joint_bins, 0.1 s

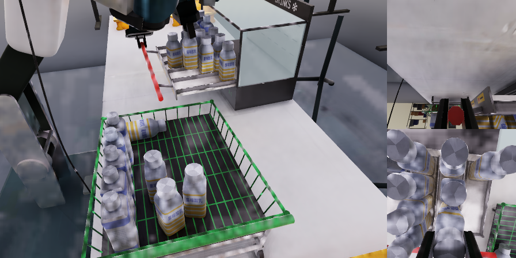R joints -79 -47 46 -115 -63 102 -22, 362 -88 268, 20 3 -98, 15 -99 0, 36. L joints -1 56 -5 -124 77 67 -26, 204 201 130, 3 -57 -82, 100 6 0, 15. Camera 195 -957 575, 15 76 -63, 98 -21 -3

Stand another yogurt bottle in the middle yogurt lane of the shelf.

130 129 131 130 132 124 127 0 128 128 128 128 128 128 128 0
